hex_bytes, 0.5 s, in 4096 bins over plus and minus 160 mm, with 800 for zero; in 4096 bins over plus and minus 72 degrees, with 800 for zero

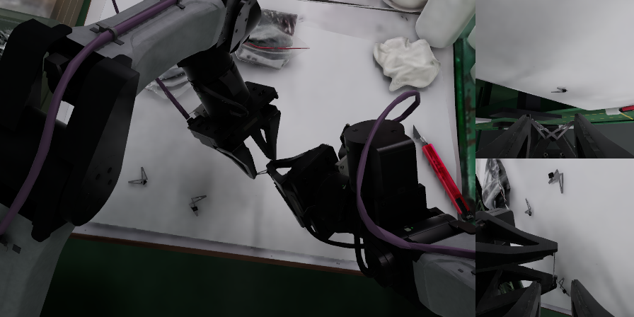R 80 641 266, -54 64 54, 45 76 -46, 21. L 56 654 290, 45 77 -46, 71 0 70, 31. Camera 720, 4 91 41, 100 -4 0

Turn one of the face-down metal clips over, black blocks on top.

7EE80D892800800800C7B7EE8007E77FA7FA7FDAF2
